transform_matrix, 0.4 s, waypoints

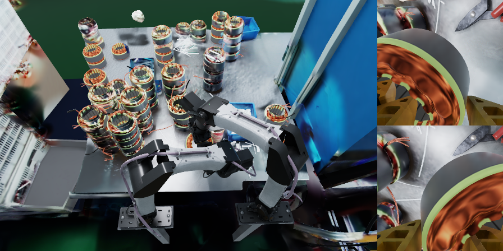R 277 21 167, 26 16 -95, -90 -31 -30, 30. L 208 -3 135, 67 30 -68, -64 -21 -74, 44. Camera -183 48 898, 57 0 -82, -3 -100 -3
right matrix: 0.343 -0.903 0.258 0.277 -0.937 -0.310 0.160 0.021 -0.065 -0.297 -0.953 0.167; gripper: 0.030
left matrix: 0.366 -0.644 0.672 0.208 -0.929 -0.211 0.304 -0.003 -0.054 -0.736 -0.675 0.135; gripper: 0.044

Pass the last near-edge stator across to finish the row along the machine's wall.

right matrix: 0.441 -0.848 0.295 0.275 -0.894 -0.387 0.225 0.006 -0.076 -0.363 -0.929 0.198; gripper: 0.000
left matrix: 0.376 -0.711 0.594 0.160 -0.920 -0.212 0.329 0.009 -0.108 -0.671 -0.734 0.144; gripper: 0.058
